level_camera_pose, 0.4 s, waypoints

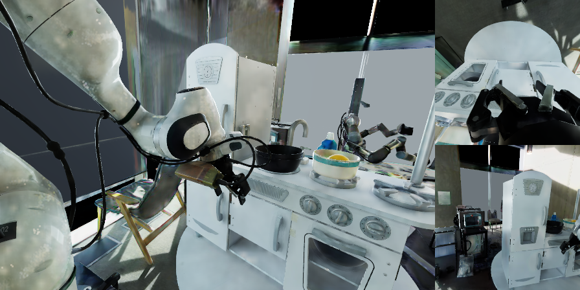R 51 305 551, 33 92 23, -73 10 67, 89. Camera 699, 1 24 97, 100 -3 0
R513576388533592523427510567089

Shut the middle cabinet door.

done
